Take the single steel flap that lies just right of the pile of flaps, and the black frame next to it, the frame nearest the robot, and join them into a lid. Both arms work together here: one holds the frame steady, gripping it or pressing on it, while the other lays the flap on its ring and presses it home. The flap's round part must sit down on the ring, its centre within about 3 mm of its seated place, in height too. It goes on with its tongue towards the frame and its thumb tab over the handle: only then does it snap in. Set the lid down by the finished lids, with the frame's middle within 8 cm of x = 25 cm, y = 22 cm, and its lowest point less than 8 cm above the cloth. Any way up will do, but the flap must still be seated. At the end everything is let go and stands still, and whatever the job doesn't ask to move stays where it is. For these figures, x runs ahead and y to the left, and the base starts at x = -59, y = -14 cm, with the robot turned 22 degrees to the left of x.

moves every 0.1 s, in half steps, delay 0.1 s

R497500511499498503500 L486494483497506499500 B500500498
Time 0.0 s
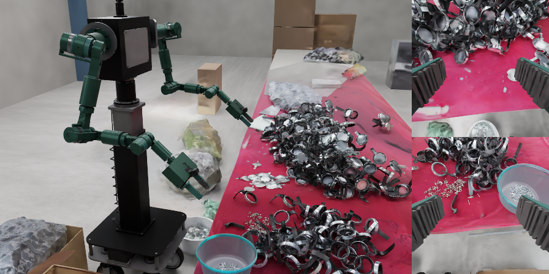C521 R500681577572566477469501405080e378633614 L571682798572566478472498404080e450633838 E500556

R493500523499496504500 L474488471497512497500
R487500538501492508500 L452484448492520496500
R484500547501490510500 L438478430490526495500
R478502562500486515500 L427474416489530493500
R473500572499484517500 L421472412487532494500
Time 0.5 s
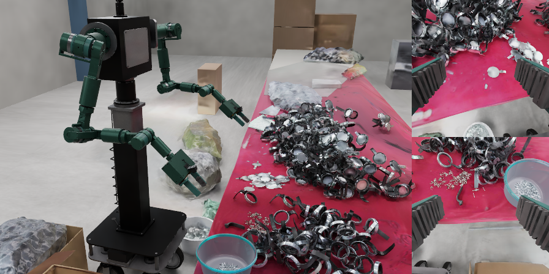C521 R496682587567572482477497403080e377633616 L558676781569560458453493412080e444632844 E500556

R470502577499484517500 L419472410487534494500
R469502581497482518500 L418470409487534492500
R471500574499482517500 L421470410487532494500
R473500572499484517500 L421470410489532493500
R477500560499488515500 L428472420489530493500
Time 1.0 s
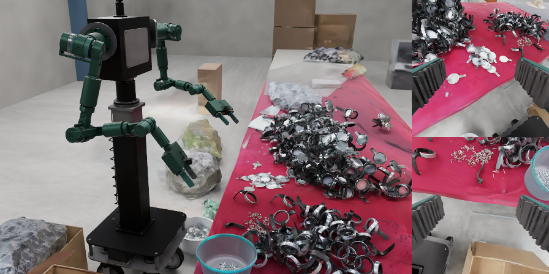C521 R487683606555583490494492400080e377634620 L536667756555549432427487433080e442629853 E500556

R483498552501490510500 L434476426489528493500
R489500537501492508500 L454482448492520494500
R492500528499494504500 L470488465495514497500
R497498516 L486496483497506499500
R500498506
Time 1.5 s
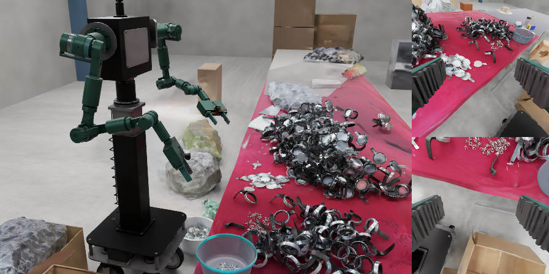C521 R485682614550586493501492400080e379634623 L525663743544542421417486446080e445628856 E500556

hold
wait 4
B505501502
B510502503
B515503504
B518504504
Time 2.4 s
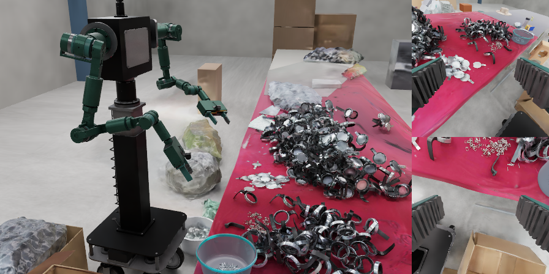C521 R486682615551586493501492400080e380634624 L526663742544542420417486447080e446628856 E500556

B519505504
B518505505
B518505505
B518505505
B518504505
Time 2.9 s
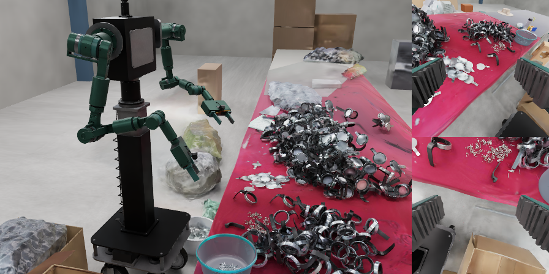C521 R494682615551586494502492400080e388634623 L532663743545542421417486446080e452628856 E500556

B519504505
B519504505
B519505505
B518505505
B518505505
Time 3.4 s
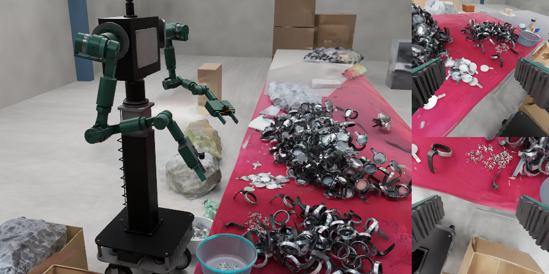C521 R501682615551586494503492400080e394634622 L538663744546542421418486445080e456628856 E500556

B518505505
B518504505
B519504505
B519504505
B519505505
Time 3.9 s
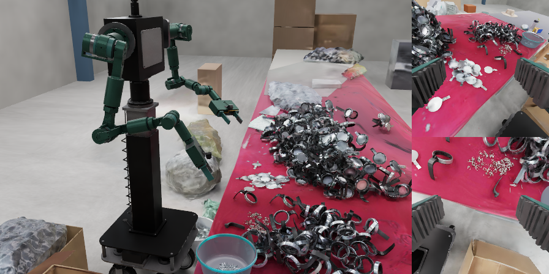C521 R509682616551586495504492400080e402634621 L544663745547542422419486444080e461628856 E500556

B518505505
B518505505
B518505505
B518504505
B519504505
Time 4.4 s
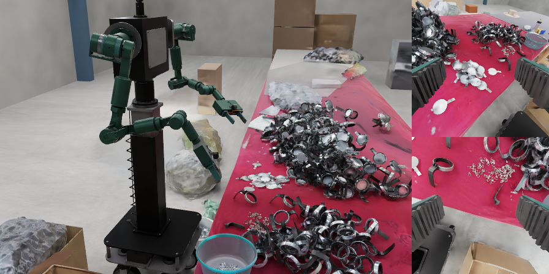C521 R516682617551586496506492401080e410634620 L550663746548542423419486443080e465628856 E500556

B519504505
B519505505
B518505505
B518505505
B518505505
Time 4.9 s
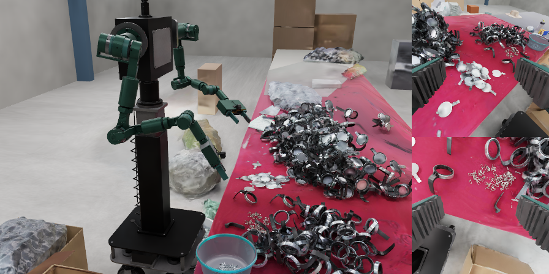C521 R524682617551586496507492401080e417634620 L556663747548542423420486442080e470628856 E500556

B518504505
B519504505
B519504505
B519505505
B519505505
